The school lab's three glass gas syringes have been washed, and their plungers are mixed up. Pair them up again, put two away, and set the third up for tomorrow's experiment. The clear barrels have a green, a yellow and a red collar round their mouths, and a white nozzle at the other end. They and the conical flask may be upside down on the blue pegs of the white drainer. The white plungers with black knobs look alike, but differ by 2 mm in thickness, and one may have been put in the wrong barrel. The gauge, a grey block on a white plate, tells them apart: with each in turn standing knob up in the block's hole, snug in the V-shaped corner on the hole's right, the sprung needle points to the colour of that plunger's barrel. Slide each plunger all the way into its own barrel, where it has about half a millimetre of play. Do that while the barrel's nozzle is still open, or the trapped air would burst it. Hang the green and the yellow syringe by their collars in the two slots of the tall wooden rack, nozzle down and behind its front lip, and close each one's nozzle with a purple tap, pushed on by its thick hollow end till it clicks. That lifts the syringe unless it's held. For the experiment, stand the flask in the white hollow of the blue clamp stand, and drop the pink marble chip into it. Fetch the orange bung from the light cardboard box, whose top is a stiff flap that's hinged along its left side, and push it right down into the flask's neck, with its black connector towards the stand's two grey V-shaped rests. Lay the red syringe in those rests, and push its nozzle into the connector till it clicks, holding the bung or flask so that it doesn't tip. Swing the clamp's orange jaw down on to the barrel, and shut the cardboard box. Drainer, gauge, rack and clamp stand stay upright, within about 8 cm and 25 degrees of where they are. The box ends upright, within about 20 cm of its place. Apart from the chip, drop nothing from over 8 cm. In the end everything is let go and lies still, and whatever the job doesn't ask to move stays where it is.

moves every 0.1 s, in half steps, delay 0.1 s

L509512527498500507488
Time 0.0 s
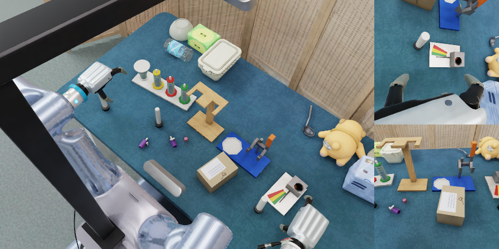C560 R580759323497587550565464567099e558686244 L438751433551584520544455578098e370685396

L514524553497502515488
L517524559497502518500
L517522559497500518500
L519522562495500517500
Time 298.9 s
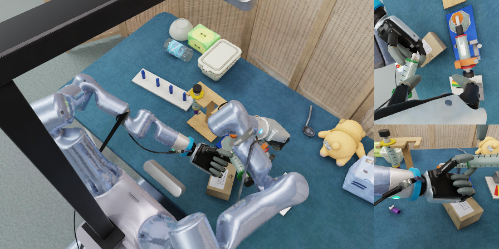C560 R554743372470594486581533549057e553696318 L537751364577444471556582490030e420718406

R466504471467516514500
R468506467467516514500e478460536
R471508464467518514500e480458529
R478506464469518512500
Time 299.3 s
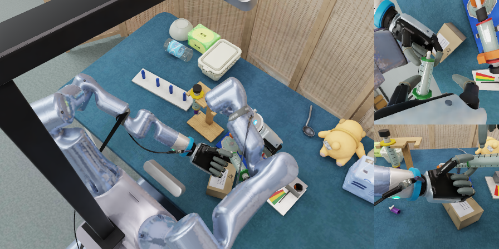C560 R547744366458585469582550529057e547690326 L537751364577444471556582490030e420718406

R481506467472516513500
R487504477481510508500
R487508484487508506500e493480508
R487512484488506504500e495480507
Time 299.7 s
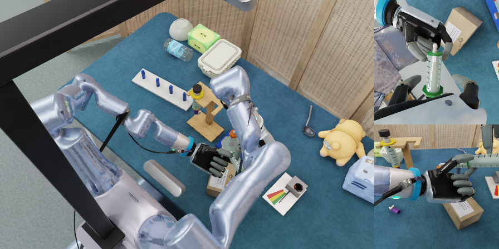C560 R544745360449576460580559511057e543686330 L537751364577444471556582490030e420718406

R493508488490504503500
R494508492
R492512493
R489512493
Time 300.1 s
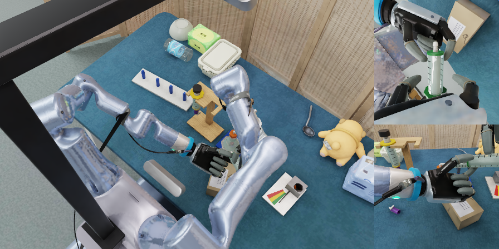C560 R542747358447573457579561506057e542684331 L537751364577444471556582490030e420718406

R491512492e509486495
R494510492e511480494
hold
hold
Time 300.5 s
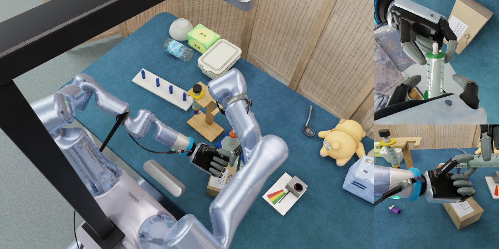C560 R541749357446572457579562506057e543682331 L537751364577444471556582490030e420718406

hold
hold
R500500500502500499460
R500500500500500500460
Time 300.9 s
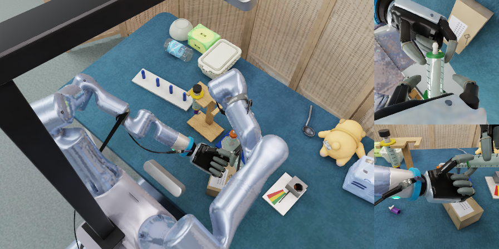C560 R541749357447573457579561506048e543682331 L537751364577444471556582490030e420718406

R502500499500500500465
R502500499500502500477
R502500499500502500477
R502500499500500500477
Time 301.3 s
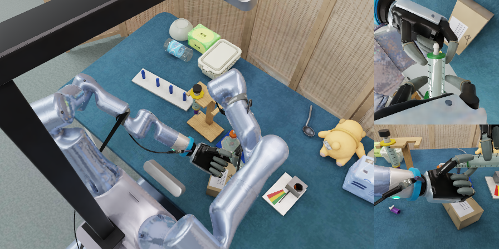C560 R540749357446573457578562506029e543682331 L537752364578444471556582490030e420718406

hold
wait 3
L500500500500500500528
L500500500500500500528
L500500500500500500516
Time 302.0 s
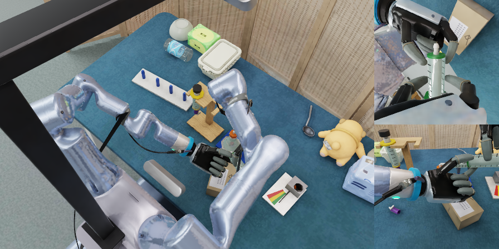C560 R541749357446573457579562506029e544682330 L537751364577443471556582490036e420718406

L498504501501500502506
hold
hold
hold
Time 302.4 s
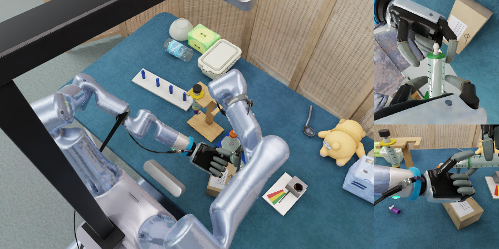C560 R541749357446573457579561506029e544682330 L537751364577443471556582490044e419717406

L476518509
L454534516
L464530516
L473520511510504500500
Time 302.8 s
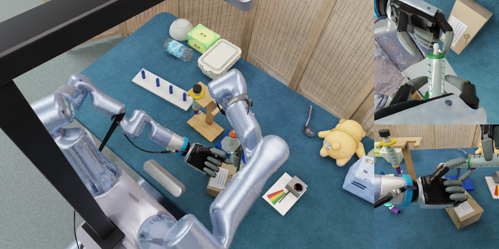C560 R541749357447573457579561506029e544682330 L532755366578444471556582490044e416717406

L470518511520510499500
L470524517528514500500
L474518516533516499500
L475514517536516500500
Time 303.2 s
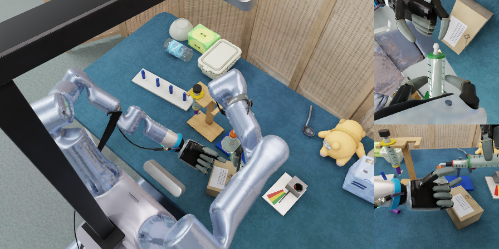C560 R541749357446573457579561506029e544682330 L527759368575448460556583497044e414714408

L474514519536516500500
L472514523536516500500
L472514523536516500500
L470516524537516501500
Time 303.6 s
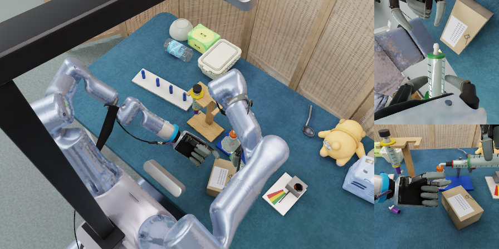C560 R541749357446573457579562506029e544682330 L521762372568463437557581514044e413706413

L469516525537516501500
L469514528536516500500
L470514530536516500500
L468514531536516500500
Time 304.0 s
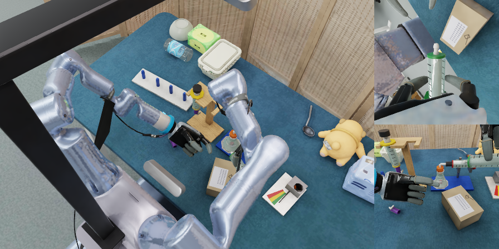C560 R541749357446573457579562506029e544682330 L514765377559482422560575528044e410700416

L468514531537516501500
L467516532537516501500
L468516534537516501500
L468516534534514501500
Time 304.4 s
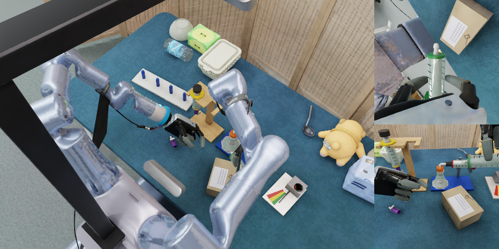C560 R541749357446573457579562506029e544682330 L509767383550501413564567538044e408695417

L468514534534514501500
L470514532535514502500
L471514531537516501500
L471514531537516501500
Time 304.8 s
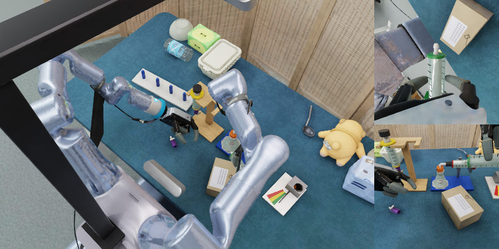C560 R541749357446573457579562506029e544682330 L502771390539528412569555547044e405690417

L472514533534514501500
L475514530534514501500
L474516529537514501500
L475516526537516501500
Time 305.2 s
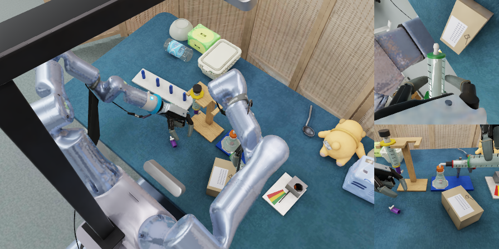C560 R541749357446573457579562506029e544682330 L496774396528550418574542552045e402689417

L477516526534516501500
L479516522535514502500
L479518519535514502500e498498501
L483518517534516501500
